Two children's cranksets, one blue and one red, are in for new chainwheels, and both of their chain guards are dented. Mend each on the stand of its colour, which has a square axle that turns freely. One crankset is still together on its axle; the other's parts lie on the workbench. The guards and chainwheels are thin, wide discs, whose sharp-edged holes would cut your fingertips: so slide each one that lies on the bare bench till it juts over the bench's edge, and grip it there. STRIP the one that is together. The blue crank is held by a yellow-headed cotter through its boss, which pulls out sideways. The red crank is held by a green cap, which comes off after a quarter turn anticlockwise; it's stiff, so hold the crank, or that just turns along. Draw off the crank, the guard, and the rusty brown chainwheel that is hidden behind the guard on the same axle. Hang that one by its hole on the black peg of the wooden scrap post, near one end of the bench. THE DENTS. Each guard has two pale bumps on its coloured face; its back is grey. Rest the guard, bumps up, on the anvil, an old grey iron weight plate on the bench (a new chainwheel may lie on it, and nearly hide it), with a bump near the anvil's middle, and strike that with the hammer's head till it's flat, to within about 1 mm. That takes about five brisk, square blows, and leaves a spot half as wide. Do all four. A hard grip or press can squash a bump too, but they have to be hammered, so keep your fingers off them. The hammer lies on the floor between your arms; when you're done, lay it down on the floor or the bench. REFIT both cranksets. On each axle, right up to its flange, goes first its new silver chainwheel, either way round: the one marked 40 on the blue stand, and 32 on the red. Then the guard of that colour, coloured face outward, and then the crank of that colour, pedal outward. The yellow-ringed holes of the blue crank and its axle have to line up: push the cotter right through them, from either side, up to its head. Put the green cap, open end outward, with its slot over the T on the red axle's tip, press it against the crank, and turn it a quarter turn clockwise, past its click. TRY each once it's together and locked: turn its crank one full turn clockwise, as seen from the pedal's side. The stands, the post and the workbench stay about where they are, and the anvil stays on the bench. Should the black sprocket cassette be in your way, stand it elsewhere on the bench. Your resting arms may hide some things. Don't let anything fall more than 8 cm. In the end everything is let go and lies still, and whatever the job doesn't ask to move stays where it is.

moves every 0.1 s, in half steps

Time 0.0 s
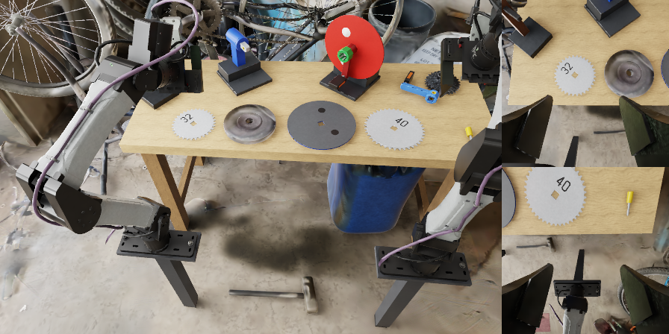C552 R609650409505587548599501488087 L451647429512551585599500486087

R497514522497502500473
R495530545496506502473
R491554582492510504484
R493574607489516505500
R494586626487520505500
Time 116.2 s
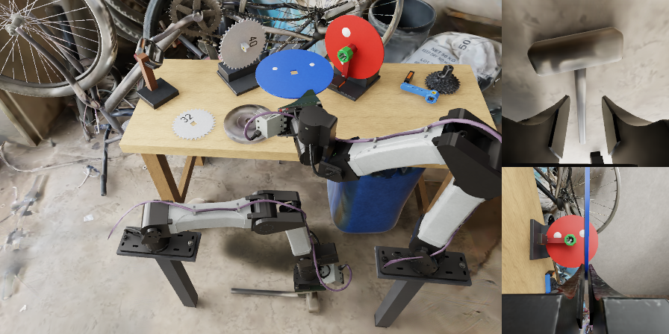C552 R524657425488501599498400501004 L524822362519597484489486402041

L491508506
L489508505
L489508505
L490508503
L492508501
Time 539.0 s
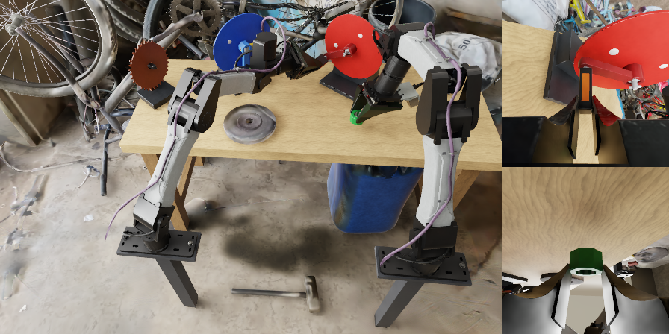C552 R564694437474596497519503402038 L541681488583512554536414464015

L494490498
L497498498
L501504496
L501506496
L501506496
L502506497
L501506498
L501506498
L501504498
L501506498
L501504498
L501504498
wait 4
R497490510509498491490
R493478520517496480490
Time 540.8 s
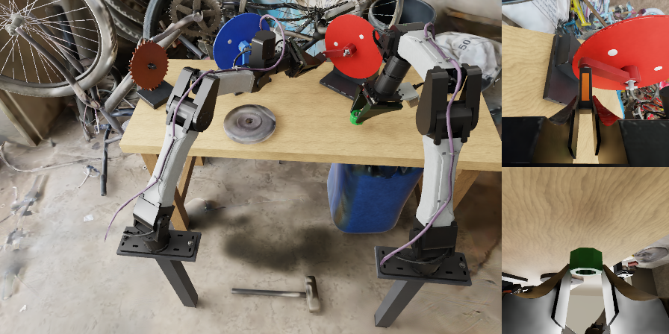C552 R564694437474597497520502402038 L540679488583512555537415463015

R491464533531494466490
R485444548544490455490
R487430564556490444490
R492414580568490438490
R496410588575492435490
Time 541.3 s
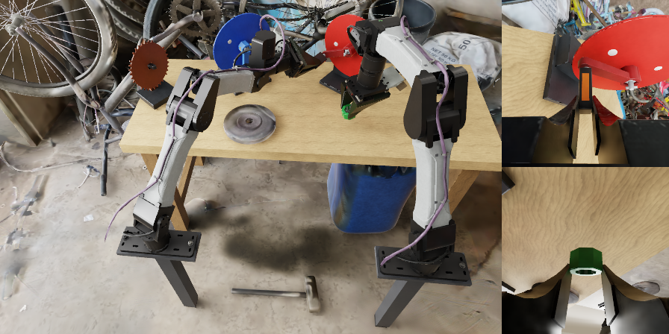C552 R558691442500599512534511407038 L540679488583512555537415463015

R501406592579492433490
R503400596583494434490
R503390600586494434490
R500380603589492433490
R500378603587492432490
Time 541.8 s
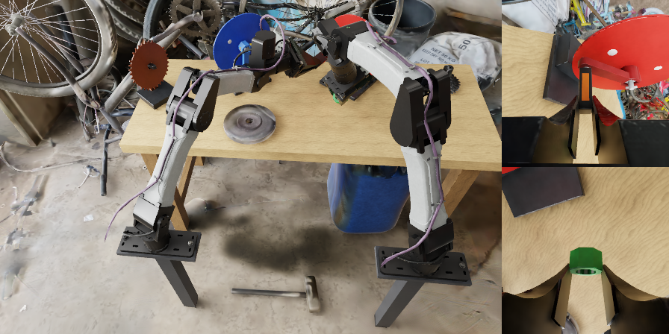C552 R553686453533583546553524419038 L540679488583512555537415463015

R502382604585492432490
R502384604582494433490
R506390602576500438490
R507396601570504446490
R513408592560508457490
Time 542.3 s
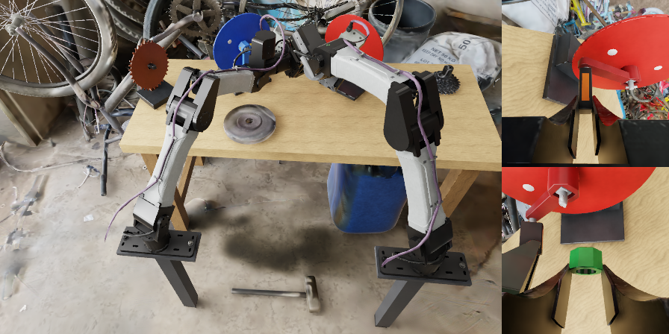C552 R551677468550547573571526434038 L540679488583512555537415463015

R515430582551510463490
R523448561538512473490
R532454545530516482490
R528450530526514491490
R524450522524514497490
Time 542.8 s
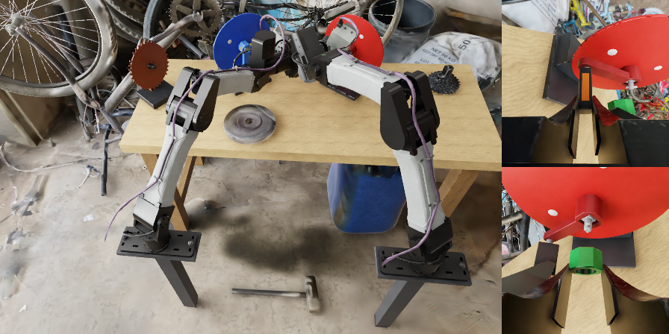C552 R552675476555532577575522437038 L540679488583512555537415463015

R520456517523512499490
R517460514520512499490
R516462512520512499490
R516460512519512501490
R514464512516510502490
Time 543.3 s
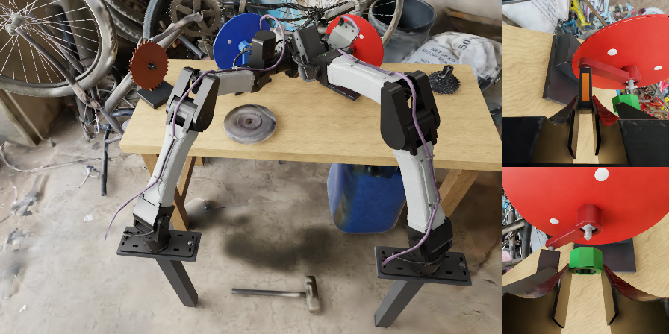C552 R554673477558528577573524436038 L540679488583512555537415463015

R510470510513508502490
R504476508510504503490
R498480506508502503490
R497486505
R496490502
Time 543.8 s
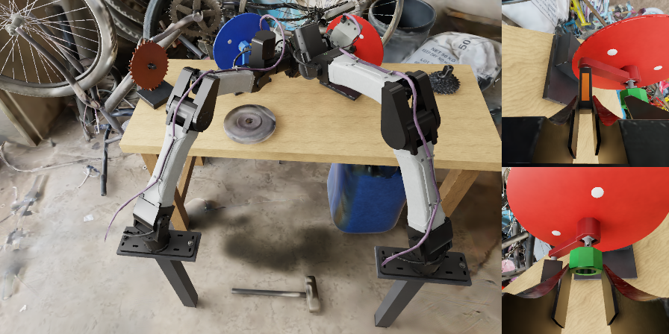C552 R555670478560524576571528435038 L540679488583512555537415463015

R496496502
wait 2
R498504499
R498504499
R498504499
R498506499
R498504499
R498504499
R498504499
R498504499
R498504499
R498504499
R498508499
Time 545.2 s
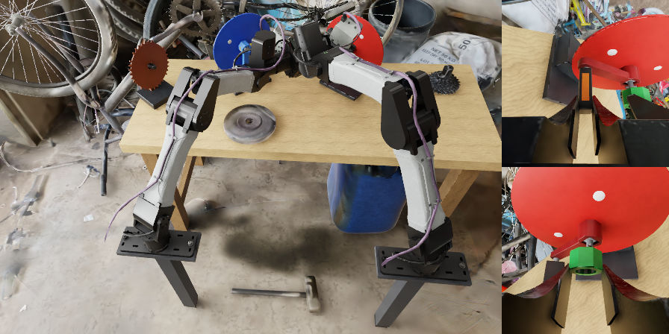C552 R555669478560524576571528435038 L540679488583512555537415463015

R500512500497498500490
R500512500
R500510500
R500510500
R500510500
R500510500
R500512500
R500510500
R500510500
R500510500
R501508498
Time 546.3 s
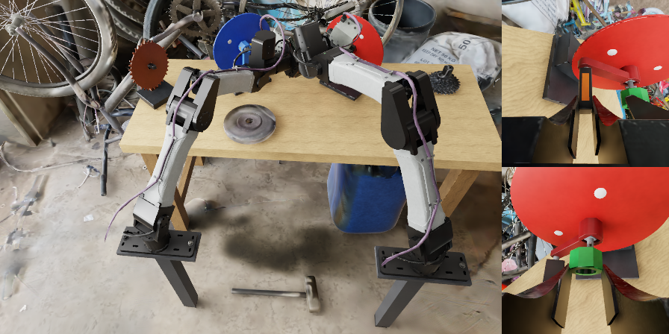C552 R555670478559525577572528436038 L540679488583512555537415463015

R503506500
R503504500
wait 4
R497496500
R497494500
R497494500
R497494500
R497494500
R497494500
R497494500
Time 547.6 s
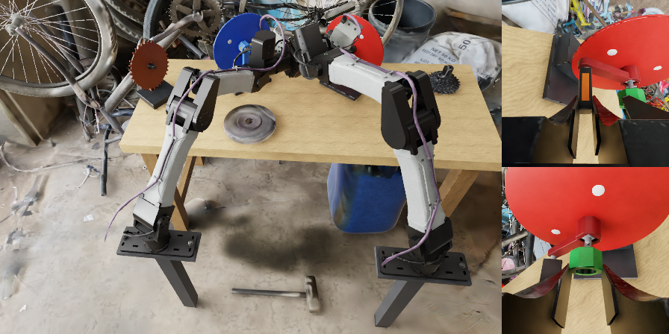C552 R555671478559525576572527436038 L540679488583512555537415463015

R497494500
R497494500
R499494502
R499494502
R499494502
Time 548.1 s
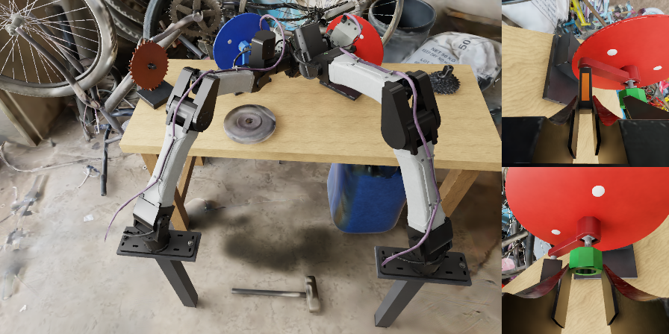C552 R555671478559525576572527436038 L540679488583512555537415463015

R499496502
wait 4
R504502501
R509502501
R512500504500502500490
R517500504
R518500505
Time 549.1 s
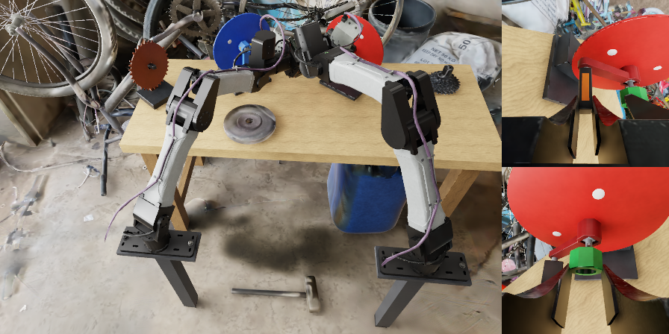C552 R556670478559525576571528435038 L540679488583512555537415463015

R519500508
R514500508
R508500506
R504500505
R504500505
R505500506
R505500506
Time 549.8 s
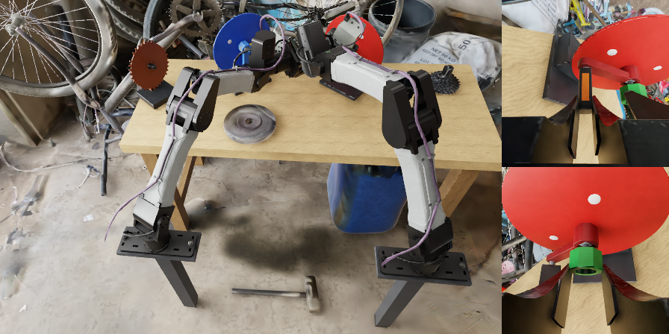C552 R557670479560525576571528435038 L540679488583512555537415463015

R504500505
R503500502
hold
hold
hold
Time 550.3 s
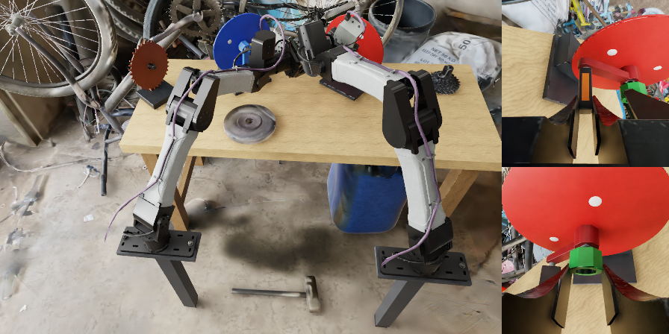C552 R558670479560526576571527435038 L540679488583512555537415463015

R505500503502500501490 L502500501
R509500509503500502490 L503500502
R511500513 L503500502
R511500513505502503490 L503500502
R507500510 L503500502
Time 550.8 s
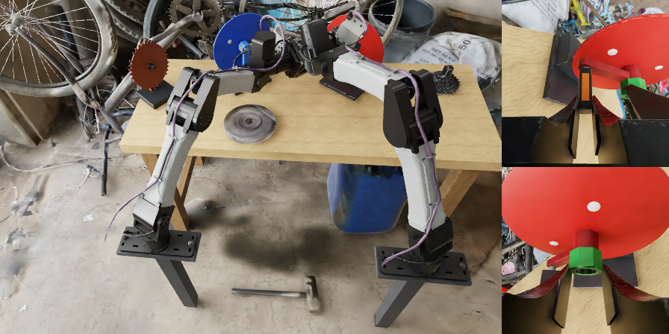C552 R559670480559525576571528435038 L540680488583512555537415463015

R505500506 L503498502
R504500505 L502498504
R504500505 L500498503
R504500505
R504500505
R502500504
R502500504
R502500504
R502500504
R502500504
R502500504
R502500504
R502500504
R502500504
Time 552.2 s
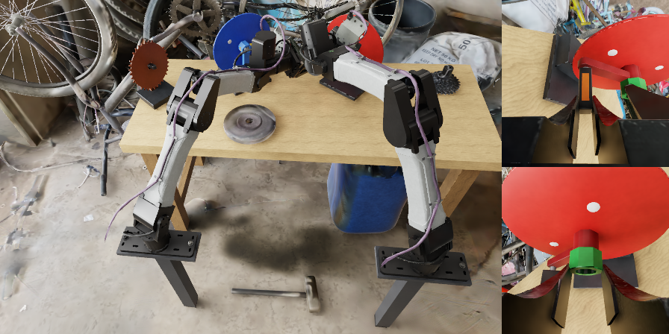C552 R559670481560525576571529435038 L540680488583512554536415463015

R503500502512500511490
R503498502521500519490
R503498502531500532490
R503496502537498541490
R503496502541498546490 L500504500
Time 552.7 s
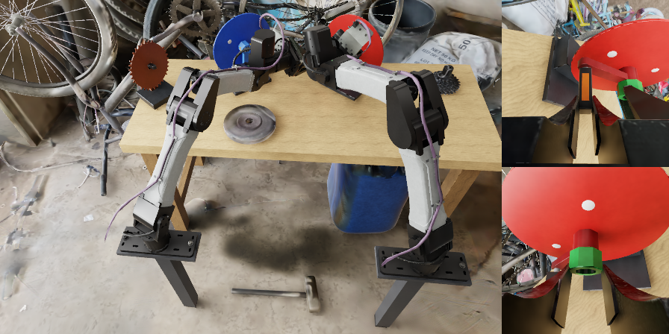C552 R559670481558520579565547440038 L540679489583511555536415462015

R503494502541496549490 L500506500
R503494502541496549490 L500506500
R505494503541494549490 L500506500
R504494501541494549490 L500506500
R503494502541494549490 L500506500
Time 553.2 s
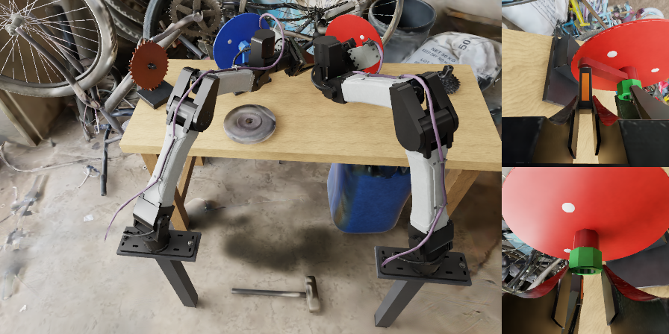C552 R559670481553512584548577458038 L540679489583511555536415462015

R504494501540494548490 L500506500
R504494501540494548490 L500506500
R504494501541492549490 L500506500
R504494501541494549490 L500508497
R504494501543494550490 L500508497
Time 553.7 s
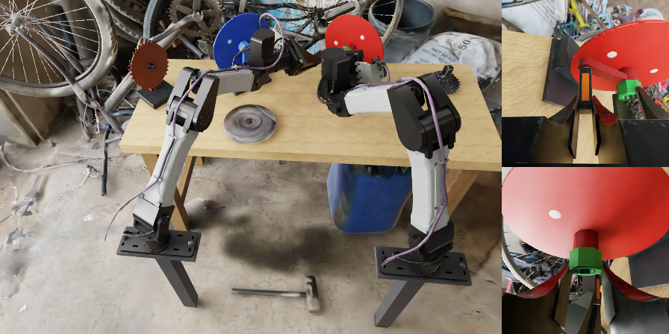C552 R559670481549504587526595481038 L540678489583510555536415462015

R503496502543496550490 L501508498
R500494503545496551490 L500508497
R502494504546496550490 L500508497
R502494501546496550490 L500508497
R500494503546496550490 L501508498
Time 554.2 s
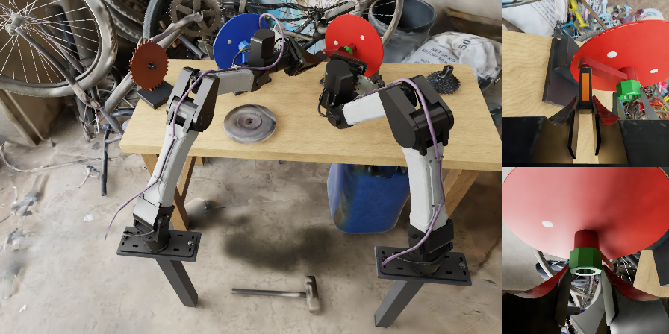C552 R559670480549494587498600507038 L540678489583510555536415462015

R500494503546494550490 L501508498
R499494502546494550490 L500508497
R499494502539496545490 L500508497
R499494502534496539490 L500508497
R500494503522498525490 L500506500
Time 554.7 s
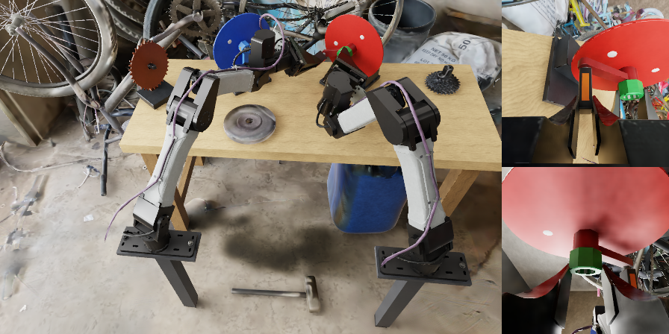C552 R559670480550485586474591531038 L540679489583511555536415462015

R499496502511498515490 L500504500
R499496502505498511490 L498506499
R499496502503498510490 L498506499
R498496503503500510490 L498506499
R499496502503500510490 L498506499
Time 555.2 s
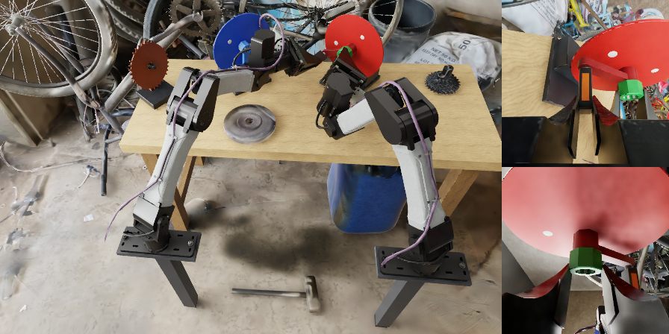C552 R559670480550484585471590533038 L540678489583510555536415462015

R500496503503500510490 L498506499
R500496503503500507490 L498506499
R498496503 L498506499
R498496503 L500508497
R500496503 L500508497
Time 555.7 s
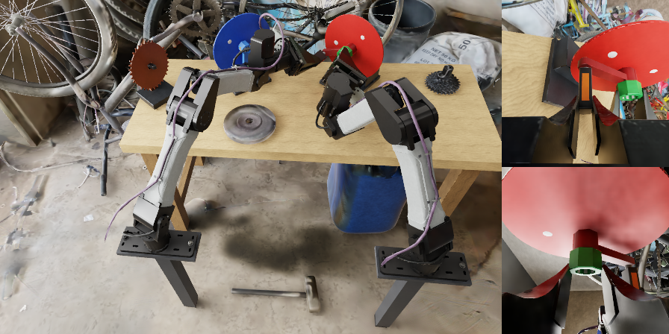C552 R559670480550485586469589534038 L540678489583510555536415462015

R500496503500500503524 L500508497
R498496503500500503524 L500508497
R499496502499500502521 L500508497
R493502503495500494500
R492510501491500491500
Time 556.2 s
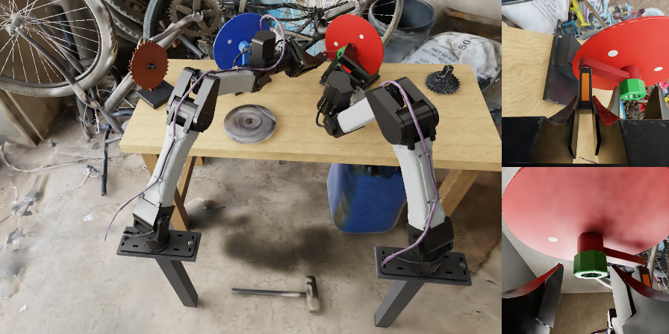C552 R560669481551485585465586537060 L540679488583511555536415463015

R490508500493498493500 L496498502
R492506501493498493500
R478506479496498492500
R468508458496500495500
R463510442
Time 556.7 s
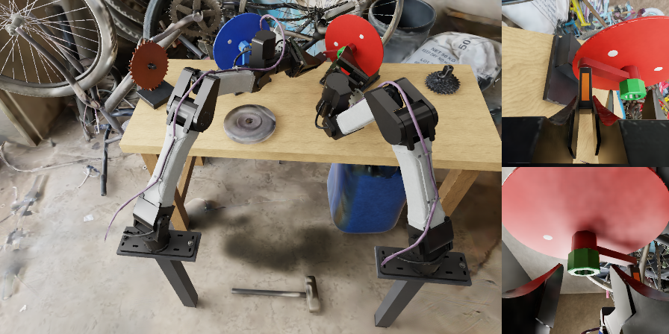C552 R558673479551487585468589533060 L540679488583511555536415463015

R461504431
R476484447506500502500
R497468463511502505500
R509460477513502506500
R508460481511502505500
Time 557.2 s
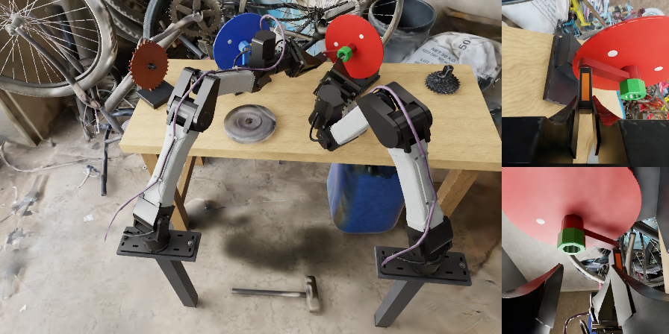C552 R553676474550488586470590530060 L540679488583511555536415463015

R505464482509500504500
R505464482509500504500
R504466483509500504500
R500474490508500503500
R499488494
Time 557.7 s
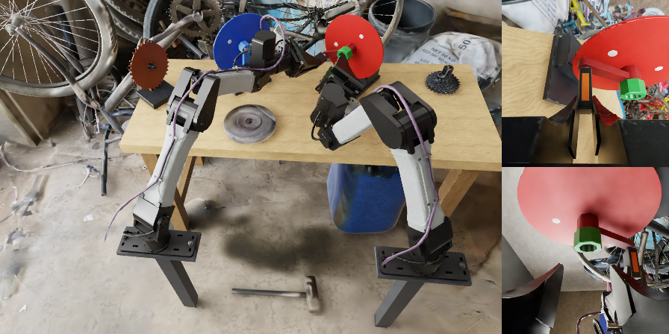C552 R555671472551485585468588535060 L540680488583512555536414463015

R497502498
R496506499
R494506501
R497504500
R499504502
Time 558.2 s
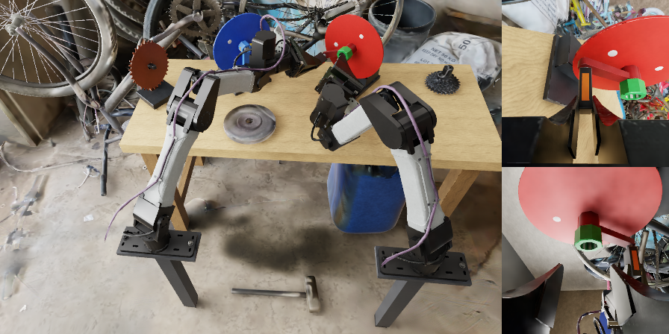C552 R554671471551485585468588535060 L540680488583512555536414463015

R500504503
R499504502
R500504503
R500504503
R500504503
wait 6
R507492480
R513482460497502500500
R526460428
R534430407500504503500
R543410394503506502500
R551410389503508502500
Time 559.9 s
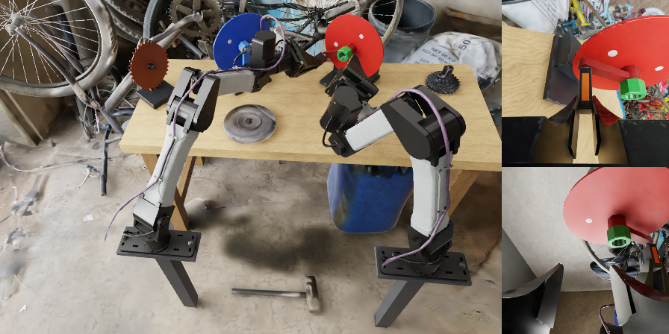C552 R560661456552485584468588536060 L540680488583512555536414463015

R556422390498508499500
R557430391495508497500
R550438401493508495500
R545450412492508494500
R532472434489506492500
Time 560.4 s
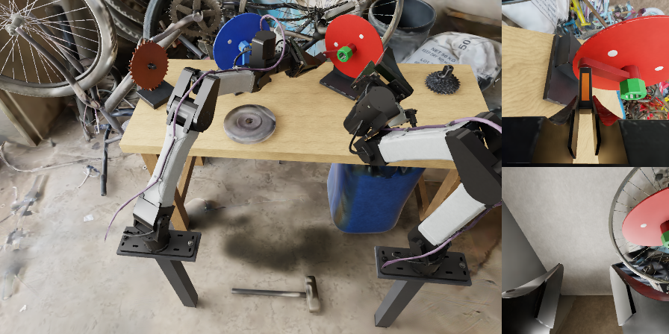C552 R572642434558483580466584542060 L540680488583512555536414463015

R525488451485504490500
R510506475485502490500 L504498498511496505490
R501518491485502490500 L507498497524492512490
R494524501487500491500 L503498500537486517490
R493524503490498490500 L499494504549478520490
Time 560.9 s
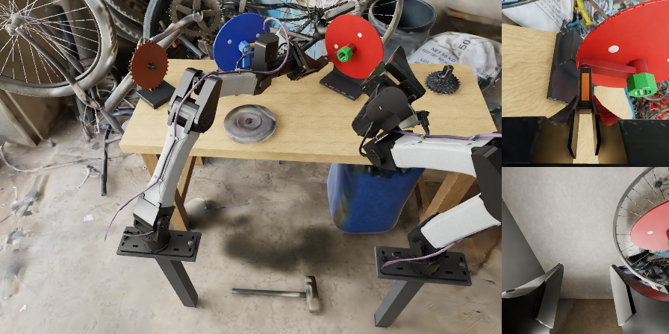C552 R575639429559484579469586541060 L542683486582513556542420457015

R493522503491498491500 L494478513558474522490
R493520503493498493500 L486464520564472521490
R493512503493498495500 L481450523565472519490
R493508503 L478444528567470516490
R496504502 L467418536552476510490
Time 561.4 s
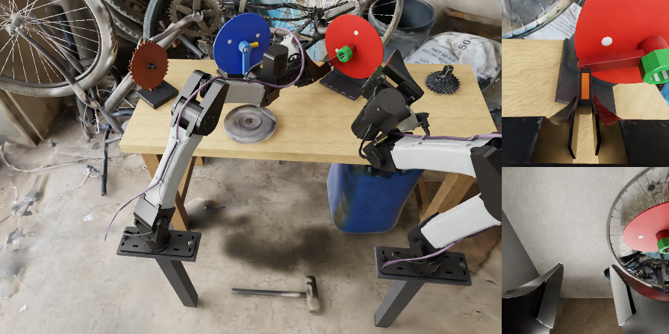C552 R575642430558486580472589537060 L545687484576509565557443441015

L457392543539478503490
L456364542528482495490
R501494498 L461342538523484492490
R501494498 L474324526521486488490
R501494498 L492312511520488485490
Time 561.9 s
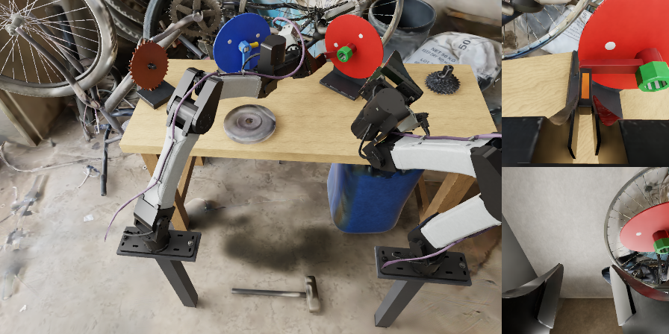C552 R574642430558486580472589536060 L541680487573511568563451440015

R501494498 L512310494520490482490
R501494498 L524308483521490481490
R501496498 L543308464523492477490
L560314447523496475490
L577332429521498473490
